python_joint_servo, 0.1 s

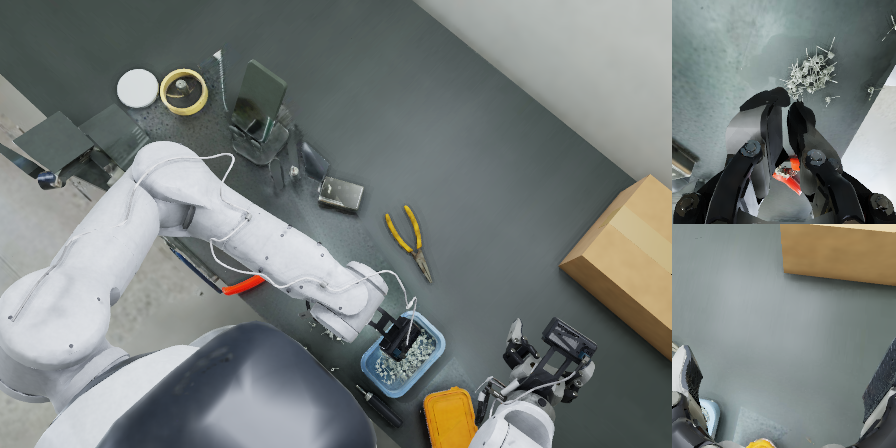R joints -89 -75 91 -126 -74 2 64, 457 -247 214, 80 11 -59, 14 -99 -1, 120. L joints 30 -70 -3 -101 37 -4 -85, 278 30 75, -1 0 -100, -99 -11 1, 0. Camera 195 -22 1308, 15 14 -98, 67 -74 0
right.servo_j([-1.555, -1.300, 1.590, -2.195, -1.291, 0.028, 1.117])
right.gripper.move(0.120)
left.servo_j([0.516, -1.218, -0.053, -1.755, 0.650, -0.078, -1.480])
left.gripper.move(0.000)

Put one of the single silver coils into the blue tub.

left.servo_j([0.522, -1.179, -0.048, -1.785, 0.658, -0.090, -1.467])
left.gripper.move(0.024)
